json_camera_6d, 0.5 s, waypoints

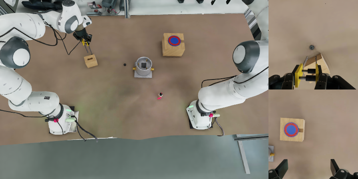R 512 -517 903, 1 31 95, 100 -6 2, 87. L -379 -366 1173, -2 35 94, 99 16 -4, 41. Camera 1160, 1 -36 -93
{"right": {"position": [0.512, -0.517, 0.903], "rotation": [-0.064, -0.947, 0.315, 0.998, -0.062, 0.015], "gripper": 0.087}, "left": {"position": [-0.379, -0.366, 1.173], "rotation": [0.160, -0.922, 0.352, 0.987, 0.155, -0.041], "gripper": 0.041}}

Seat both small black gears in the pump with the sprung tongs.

{"right": {"position": [0.512, -0.517, 0.903], "rotation": [-0.064, -0.947, 0.314, 0.998, -0.062, 0.015], "gripper": 0.087}, "left": {"position": [-0.380, -0.368, 1.209], "rotation": [0.306, -0.888, 0.343, 0.952, 0.287, -0.106], "gripper": 0.041}}
